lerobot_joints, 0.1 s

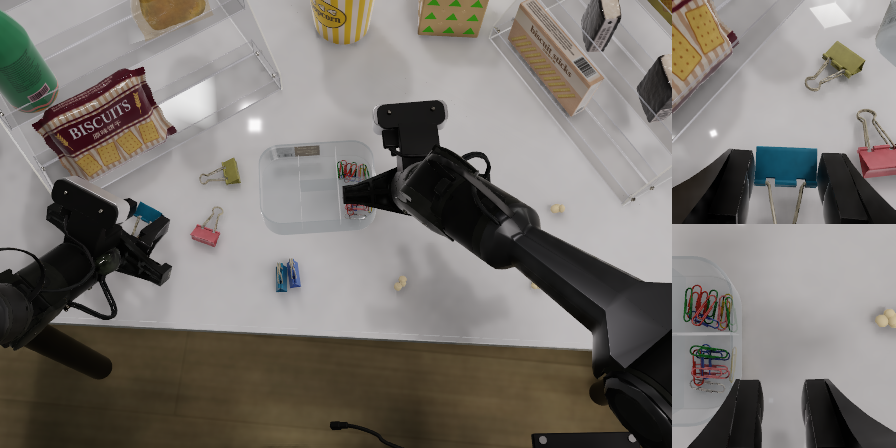R joints 38 105 -71 -22 37 50, 352 -67 82, 42 5 -91, 12 -99 0, 18. L joints 11 100 -24 58 -38 -26, 317 255 42, 72 -36 -60, -46 -89 -2, 31. Camera 7 6 850, 36 1 -93, 4 -100 0
{"right_j1.pos": 37.7, "right_j2.pos": 104.7, "right_j3.pos": -71.0, "right_j4.pos": -21.9, "right_j5.pos": 36.7, "right_j6.pos": 50.0, "right_grip.pos": 20, "left_j1.pos": 11.3, "left_j2.pos": 99.7, "left_j3.pos": -24.0, "left_j4.pos": 58.0, "left_j5.pos": -38.5, "left_j6.pos": -25.9, "left_grip.pos": 35}

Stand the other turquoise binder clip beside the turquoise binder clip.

{"right_j1.pos": 37.7, "right_j2.pos": 104.7, "right_j3.pos": -71.0, "right_j4.pos": -21.9, "right_j5.pos": 36.7, "right_j6.pos": 50.0, "right_grip.pos": 20, "left_j1.pos": 1.5, "left_j2.pos": 94.0, "left_j3.pos": -21.8, "left_j4.pos": 45.9, "left_j5.pos": -29.3, "left_j6.pos": -31.5, "left_grip.pos": 32}
